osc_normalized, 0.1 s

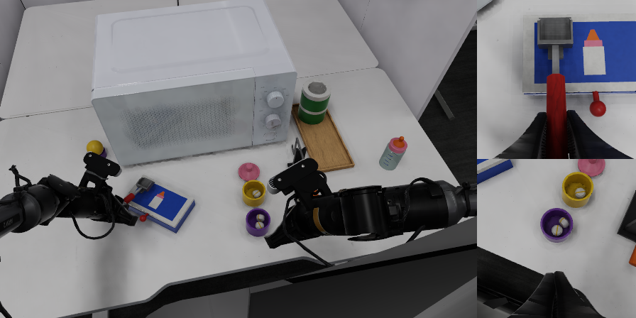R 146 -117 194, 46 20 -87, 37 -93 -1, 0. L 300 214 82, 37 -30 -88, -62 -78 1, 14. Camera -142 37 796, 58 -12 -80, -19 -98 0

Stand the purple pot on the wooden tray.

[0.000, 0.000, 0.000, 0.000, 0.000, 0.000, 1.00, 0.000, 0.001, -0.009, 0.000, 0.000, 0.000, 1.00]
